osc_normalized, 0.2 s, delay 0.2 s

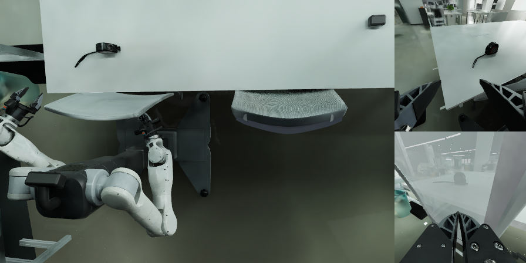R 259 -122 42, 82 49 -31, 51 -86 -1, 0. L 360 397 148, 76 -33 -56, -39 -92 2, 80. Camera 322 -642 1306, -12 18 -98, -1 -98 -18

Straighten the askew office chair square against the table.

[0.043, -0.025, -0.001, 0.000, 0.000, 0.000, 1.00, 0.000, 0.000, 0.000, 0.000, 0.000, 0.000, -1.00]
